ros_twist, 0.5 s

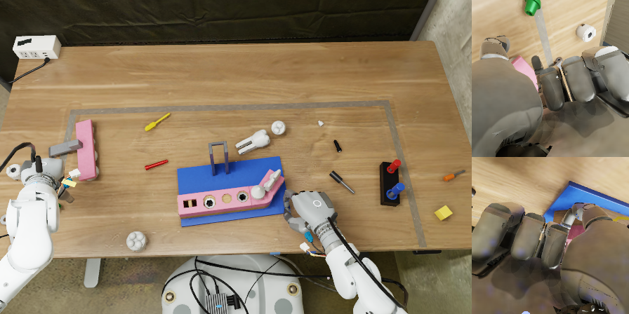R 410 -151 36, 25 29 -92, -96 22 -19, 0, tips -54 -162 219, -53 -166 221, -31 -146 129, -10 -149 126, 9 -156 117. L 464 426 110, -15 25 -96, 88 48 -2, 38, tips -53 141 219, -53 191 221, -20 149 122, 1 151 118, 20 157 110. Camera 107 0 1036, 42 -2 -91, -6 -100 0

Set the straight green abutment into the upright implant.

right_twist: {linear: {x: 0.000, y: 0.000, z: 0.000}, angular: {x: 0.00, y: 0.00, z: 0.00}}
right_gripper: {position: 0.000}
right_thumb: {thumb_x: 0.000, thumb_y: 0.000, thumb_z: 0.000}
right_index: {index_x: 0.000, index_y: 0.000, index_z: 0.000}
right_middle: {middle_x: 0.000, middle_y: 0.000, middle_z: 0.000}
right_ring: {ring_x: 0.000, ring_y: 0.000, ring_z: 0.000}
right_little: {little_x: 0.000, little_y: 0.000, little_z: 0.000}
left_twist: {linear: {x: -0.006, y: 0.073, z: -0.080}, angular: {x: 0.14, y: 0.03, z: 0.13}}
left_gripper: {position: 0.039}
left_thumb: {thumb_x: 0.000, thumb_y: 0.000, thumb_z: 0.000}
left_index: {index_x: 0.000, index_y: 0.000, index_z: 0.000}
left_middle: {middle_x: 0.000, middle_y: 0.000, middle_z: 0.000}
left_ring: {ring_x: 0.000, ring_y: 0.000, ring_z: 0.000}
left_little: {little_x: 0.000, little_y: 0.000, little_z: 0.000}
